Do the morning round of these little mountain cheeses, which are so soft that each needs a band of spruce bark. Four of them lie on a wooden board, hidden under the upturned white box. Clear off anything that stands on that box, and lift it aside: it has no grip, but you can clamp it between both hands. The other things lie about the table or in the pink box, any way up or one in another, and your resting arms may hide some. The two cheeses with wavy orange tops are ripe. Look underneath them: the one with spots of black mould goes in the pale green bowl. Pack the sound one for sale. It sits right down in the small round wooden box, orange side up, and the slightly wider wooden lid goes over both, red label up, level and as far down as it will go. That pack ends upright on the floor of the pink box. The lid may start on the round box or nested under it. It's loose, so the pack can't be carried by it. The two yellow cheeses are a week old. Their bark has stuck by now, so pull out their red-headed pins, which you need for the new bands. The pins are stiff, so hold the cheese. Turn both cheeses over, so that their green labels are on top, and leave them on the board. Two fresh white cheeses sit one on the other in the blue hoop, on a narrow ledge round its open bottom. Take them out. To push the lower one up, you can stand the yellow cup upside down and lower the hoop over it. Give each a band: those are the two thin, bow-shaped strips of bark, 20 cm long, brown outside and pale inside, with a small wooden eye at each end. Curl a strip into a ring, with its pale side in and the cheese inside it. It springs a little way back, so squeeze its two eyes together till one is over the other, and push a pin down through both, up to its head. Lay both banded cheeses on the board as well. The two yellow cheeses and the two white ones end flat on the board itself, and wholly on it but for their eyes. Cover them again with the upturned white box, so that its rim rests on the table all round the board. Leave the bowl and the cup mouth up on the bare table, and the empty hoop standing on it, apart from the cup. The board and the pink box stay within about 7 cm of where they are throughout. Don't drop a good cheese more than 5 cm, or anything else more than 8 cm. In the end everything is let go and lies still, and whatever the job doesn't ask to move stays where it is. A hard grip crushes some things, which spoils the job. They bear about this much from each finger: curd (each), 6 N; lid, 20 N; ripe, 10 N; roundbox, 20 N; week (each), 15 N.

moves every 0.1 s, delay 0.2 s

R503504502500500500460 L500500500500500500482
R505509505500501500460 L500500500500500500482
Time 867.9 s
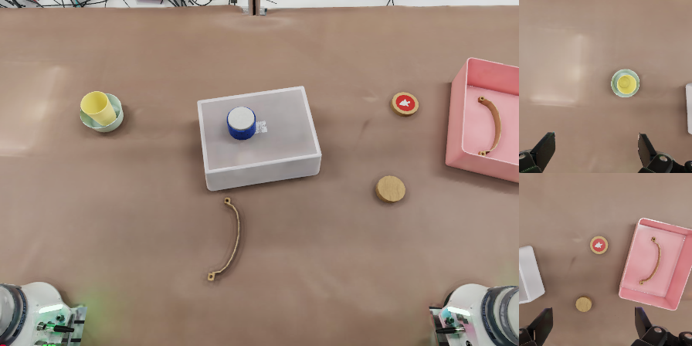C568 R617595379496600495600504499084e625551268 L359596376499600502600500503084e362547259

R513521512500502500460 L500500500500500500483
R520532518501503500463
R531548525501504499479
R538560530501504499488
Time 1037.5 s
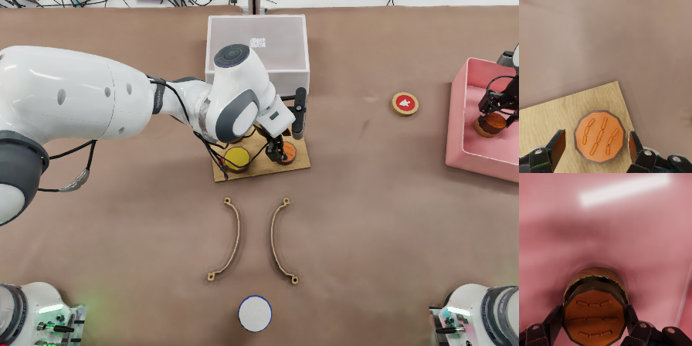C568 R667711369496598479598500481066e646569295 L516704348536593495485500401066e413583290

R501501508
R500502508
R500502506499499499500
R500502504
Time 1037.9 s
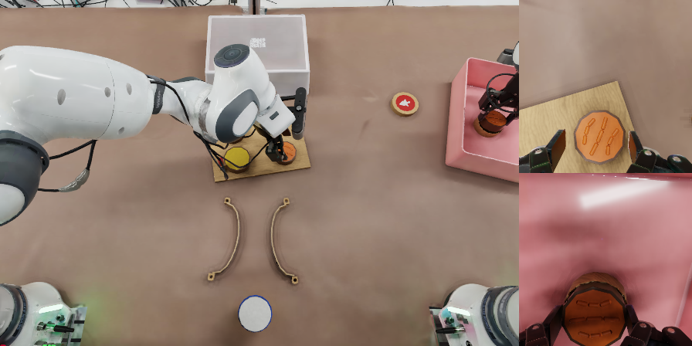C568 R667712371496598480598501481066e646570296 L516704348536593495485500401066e413583290

R499501503501499499500
R500501503502499499500
R500502503503499499500
R499502501503499499500
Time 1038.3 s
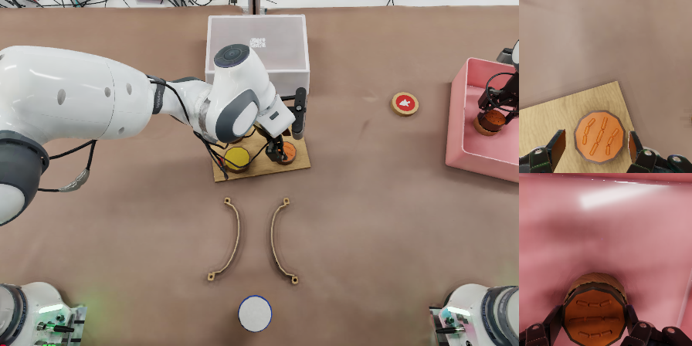C568 R667712372496598480598501481066e647571296 L516704348536593495485500401066e413583290

R499503498503499499500
R498503497503499499500
R499502495504499498500
R499501495504499498500
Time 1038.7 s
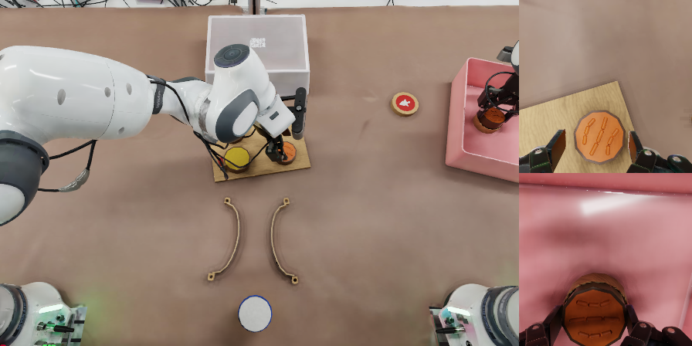C568 R667712374496599484598501481066e647571296 L516704348536593495485500401066e413583290

R499499494504499498500
R500500494504500498500
R500500493504500498500
R500500492503500498500
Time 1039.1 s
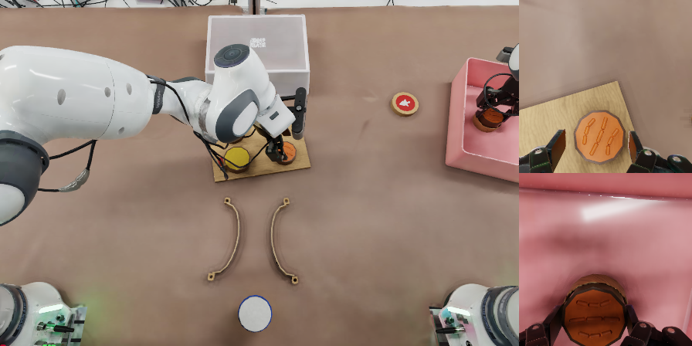C568 R667713375497599488598501482066e646570296 L516704348536593495485500401066e413583290

R500501492504500498500
R500501492504500498500
R500502493504500498500
R500502493504499498500
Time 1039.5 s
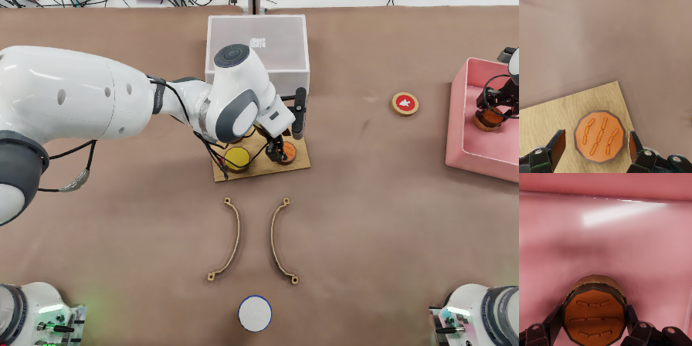C568 R667713375498600492598501481066e646569295 L516704348536593495485500401066e413583290

R500503493504499498500
R500503493504499498500
R500504493503499498500
R500504493503499499500
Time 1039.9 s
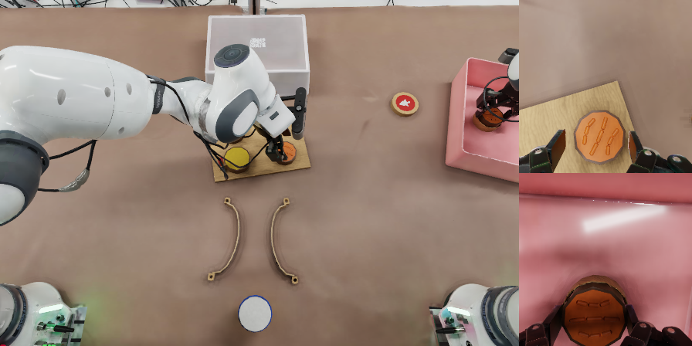C568 R667713376499600496598501481066e646568294 L516704348536593495485500401066e413583290

R500504493
R500504493
R500504493
R500504493
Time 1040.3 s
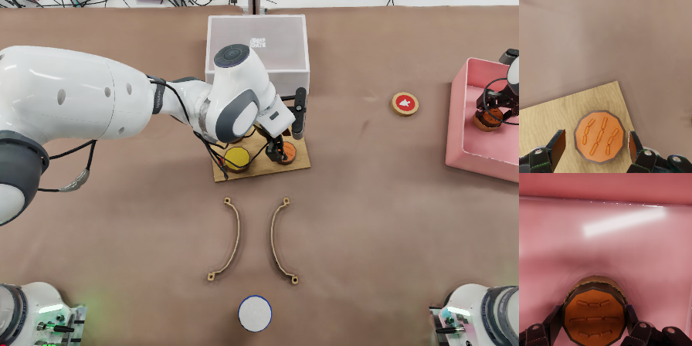C568 R667713376499600499598501481066e646568293 L516704348536593495485500401066e413583290

R500504493
R500504493
R500504493
R500504493
R500504493
R500504493
R500504493
R500504493
R500504493
R500504493500499499512
R500504493500499499512
R500504493500499499512
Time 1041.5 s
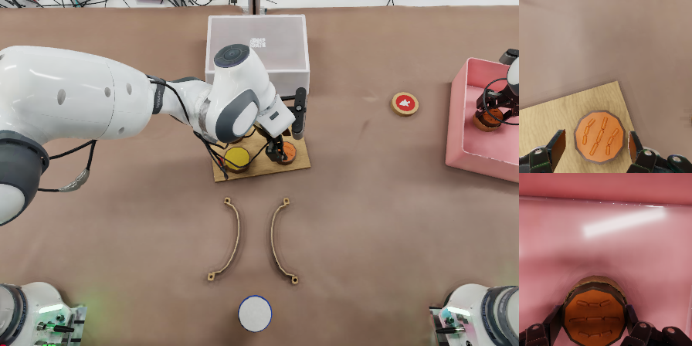C568 R667713376499600499598501481066e646568293 L516704348536593495485500401066e413583290

R500503493
R501502493
R501501495
R502500496
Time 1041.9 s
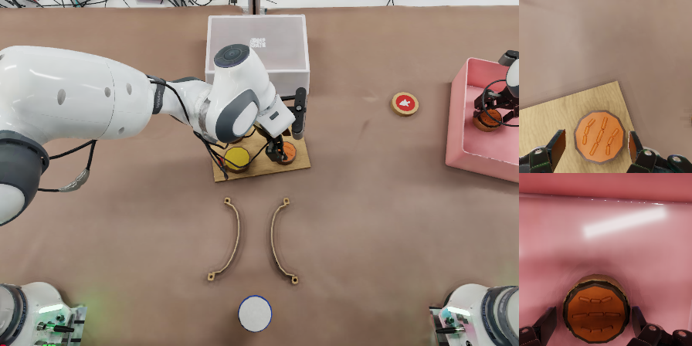C568 R667714375499600499598501481078e646568293 L516704348536593495485500401066e413583290

R502500496
R502500496
R502500496
R502500496
R502494496
R502488495
R501479489
R499471482
R499470479
R498472477
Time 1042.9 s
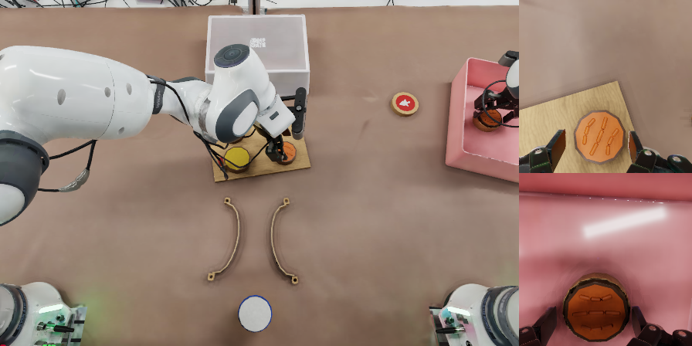C568 R667713375499600500598501481078e645567292 L516704348536593495485500401066e413583290

R498479481
R498486485
R498491489
R499493491
